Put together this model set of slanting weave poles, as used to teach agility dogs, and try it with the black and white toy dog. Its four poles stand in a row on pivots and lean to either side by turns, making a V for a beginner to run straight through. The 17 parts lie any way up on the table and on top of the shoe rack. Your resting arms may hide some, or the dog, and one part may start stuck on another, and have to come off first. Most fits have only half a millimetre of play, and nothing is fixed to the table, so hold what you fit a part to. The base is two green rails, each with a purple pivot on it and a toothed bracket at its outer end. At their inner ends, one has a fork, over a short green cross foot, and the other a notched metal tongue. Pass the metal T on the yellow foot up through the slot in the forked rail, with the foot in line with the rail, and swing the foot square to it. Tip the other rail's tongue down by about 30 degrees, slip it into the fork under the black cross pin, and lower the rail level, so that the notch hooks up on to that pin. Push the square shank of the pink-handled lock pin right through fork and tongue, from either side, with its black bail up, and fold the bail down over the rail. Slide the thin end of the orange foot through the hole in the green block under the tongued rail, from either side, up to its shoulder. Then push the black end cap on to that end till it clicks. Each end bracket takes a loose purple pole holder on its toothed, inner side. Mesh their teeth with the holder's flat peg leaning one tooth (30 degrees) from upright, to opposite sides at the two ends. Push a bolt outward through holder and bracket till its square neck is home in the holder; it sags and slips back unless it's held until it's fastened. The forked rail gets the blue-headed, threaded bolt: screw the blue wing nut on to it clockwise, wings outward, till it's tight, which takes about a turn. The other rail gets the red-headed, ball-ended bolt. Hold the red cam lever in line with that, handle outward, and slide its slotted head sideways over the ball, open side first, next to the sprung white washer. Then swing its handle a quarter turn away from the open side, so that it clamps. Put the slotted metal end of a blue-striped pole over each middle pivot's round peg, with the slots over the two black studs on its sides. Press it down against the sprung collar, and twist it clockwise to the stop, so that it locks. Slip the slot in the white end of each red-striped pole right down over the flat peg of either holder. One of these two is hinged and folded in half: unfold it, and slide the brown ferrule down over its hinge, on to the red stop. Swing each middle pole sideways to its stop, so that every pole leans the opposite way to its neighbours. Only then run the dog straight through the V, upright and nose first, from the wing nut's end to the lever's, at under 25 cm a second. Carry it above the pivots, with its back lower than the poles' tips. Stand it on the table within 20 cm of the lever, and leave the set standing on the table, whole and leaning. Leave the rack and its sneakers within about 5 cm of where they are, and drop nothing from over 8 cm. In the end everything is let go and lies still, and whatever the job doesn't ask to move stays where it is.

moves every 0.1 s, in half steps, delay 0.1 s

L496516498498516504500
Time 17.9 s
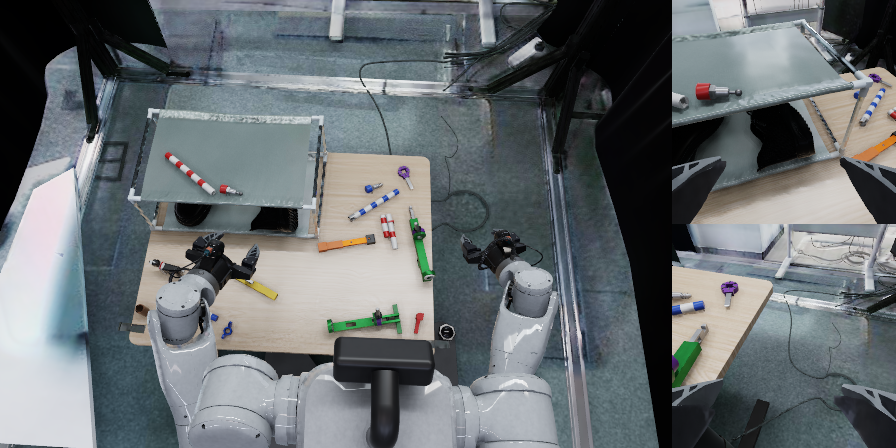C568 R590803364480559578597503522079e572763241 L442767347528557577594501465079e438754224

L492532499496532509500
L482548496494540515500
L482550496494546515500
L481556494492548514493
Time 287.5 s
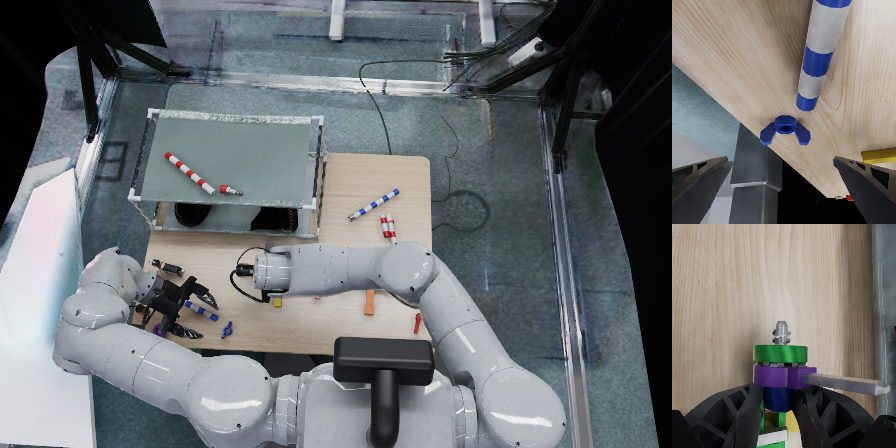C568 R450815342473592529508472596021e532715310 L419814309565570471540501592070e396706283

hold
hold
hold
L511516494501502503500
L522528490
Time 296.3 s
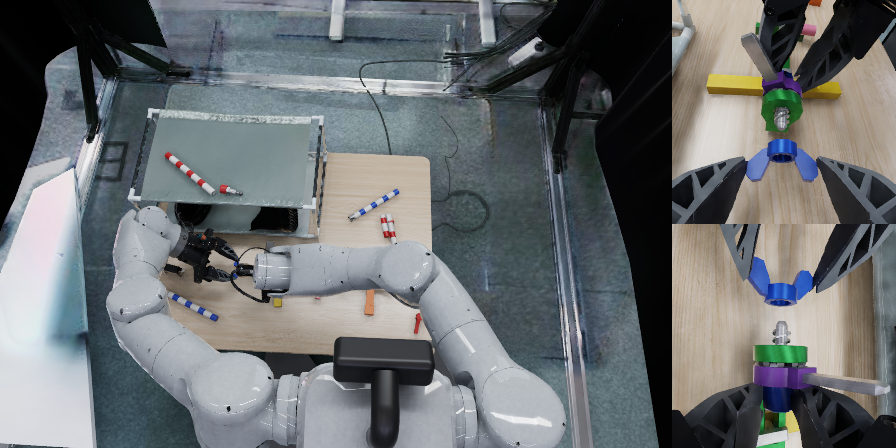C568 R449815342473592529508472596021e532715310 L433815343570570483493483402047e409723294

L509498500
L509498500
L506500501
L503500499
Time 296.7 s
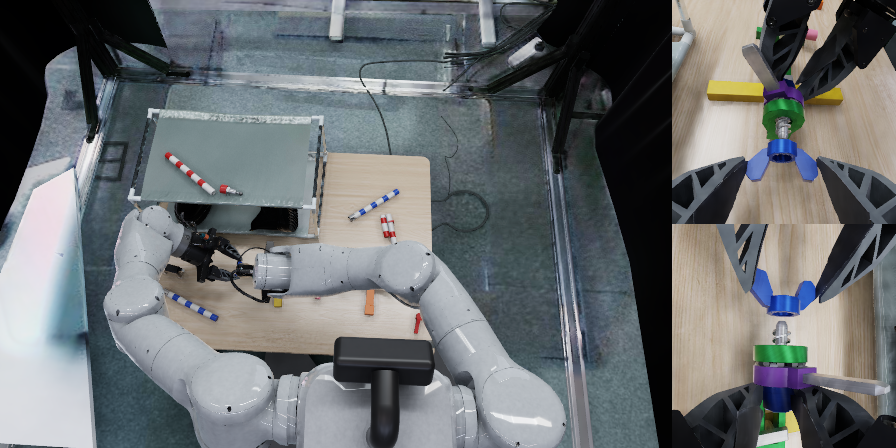C568 R449815342473592529508472596021e532715310 L434814343570570483493483402047e408723293

hold
hold
hold
hold
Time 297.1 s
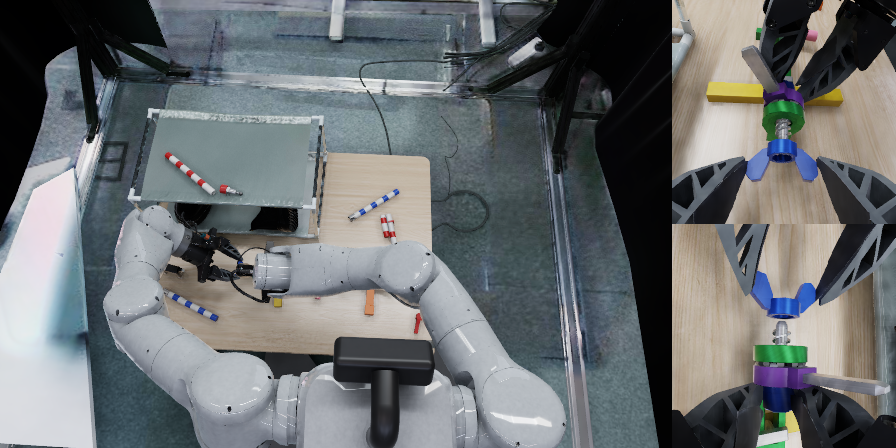C568 R449815342473592529508472596021e532715310 L434814343570570483492483402047e408723293

L504500500500498500490
L509500500
L510502498
L511506496
L509502495
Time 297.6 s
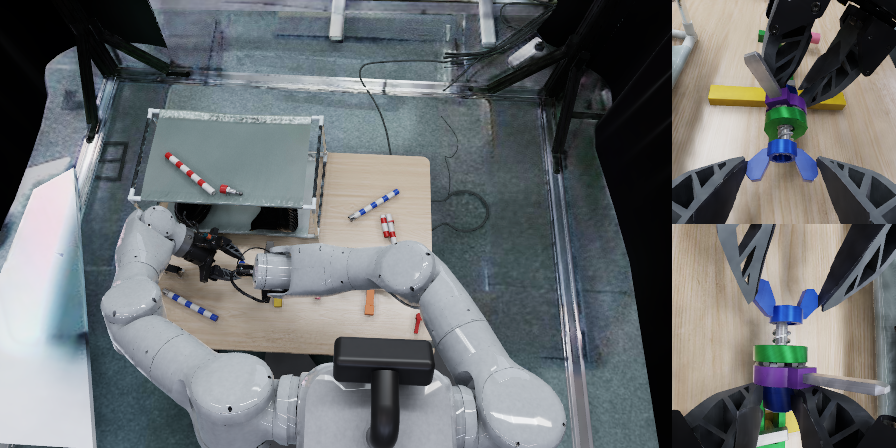C568 R449815342473592529508472596021e532715310 L436814344570570484494484402047e407722293

L507498494
L506500496
L507504499
L507502499
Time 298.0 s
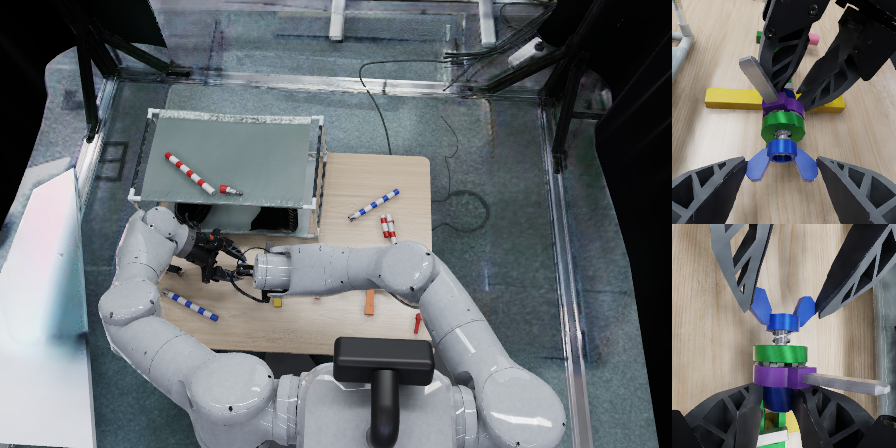C568 R449815342473592529508472596021e532715310 L437814343570570483493483402047e406721292

L507500499503500499490e495488502
L504500500518500499490e474476480
L503500499531502498490
L503500497537500496490
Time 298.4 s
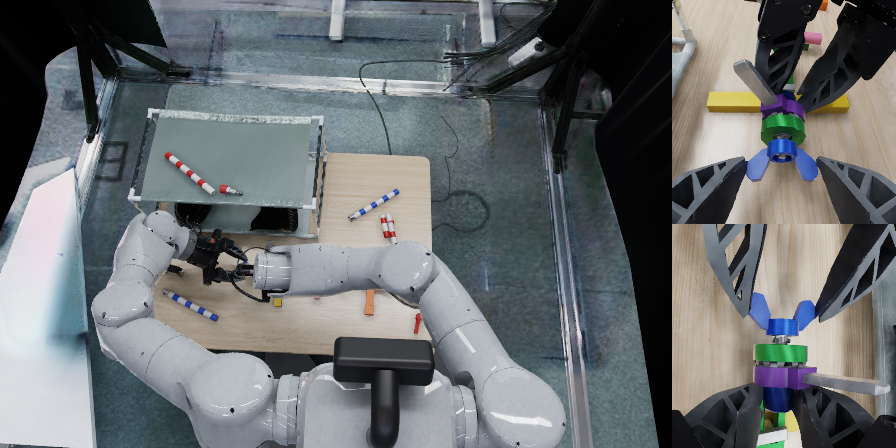C568 R450815342474592529508472596021e532715310 L438814343570571492493495400047e403718288

L504500495535500496490
L504500495535500496490
L504500495537500496490
L504500495537500496490
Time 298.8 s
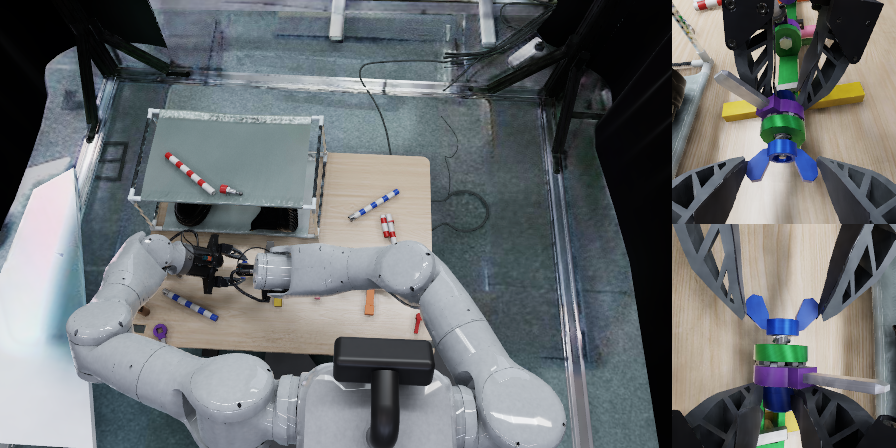C568 R450815342474592529508472596021e532715310 L438815343572569511493523403047e397714280

L504500495534500497490
L504500495534500497490
L504500495535500496490
L503500497535500496490
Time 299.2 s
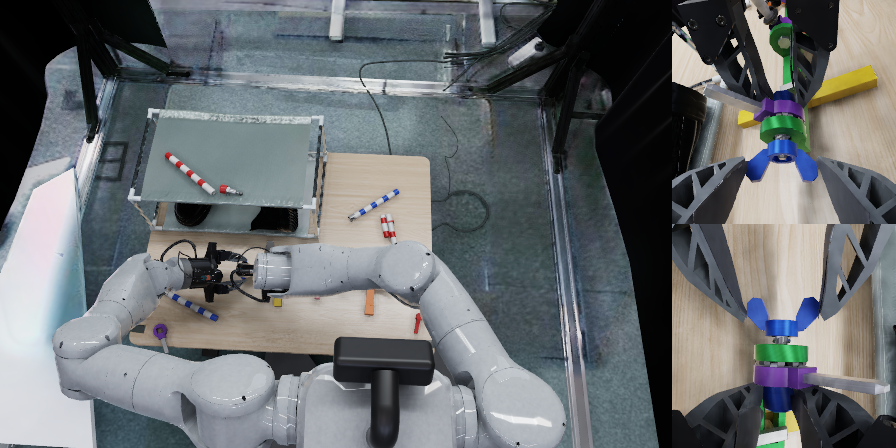C568 R450815342473592529508472596021e532715310 L438815343573563528493548412047e394713274

L503500497535500496490
L503500497535500496490
L502500496535500496490
L503502499535500496490
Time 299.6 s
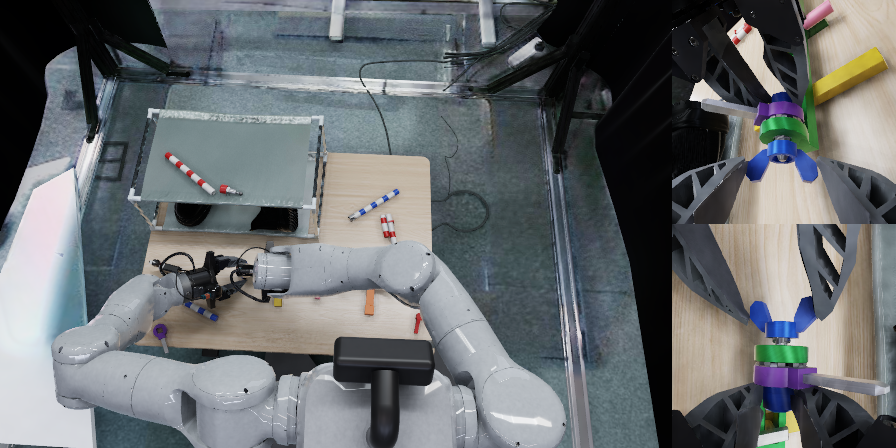C568 R449815342473592529508472596021e532715310 L438814343574552543494569428047e394715271

L503502499535500496490
L503502499535500496490e510536487
L503502499535500496490e514540489
L502502501519498497490
